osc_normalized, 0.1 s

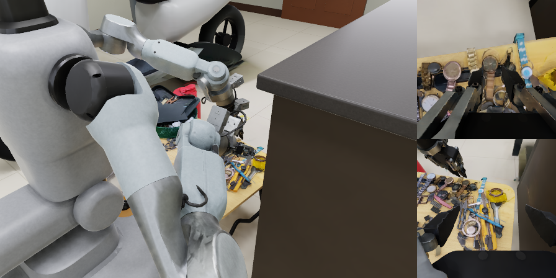R 423 -214 157, 81 12 -58, 13 -99 -2, 92. L 603 -87 53, 34 -14 -93, -26 -96 6, 27. Camera -276 -670 752, 63 53 -56, 64 -77 0

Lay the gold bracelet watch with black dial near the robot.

[0.000, 0.000, 0.000, 0.000, 0.000, 0.000, -1.00, 0.003, 0.008, -0.002, 0.003, -0.001, 0.007, 0.42]
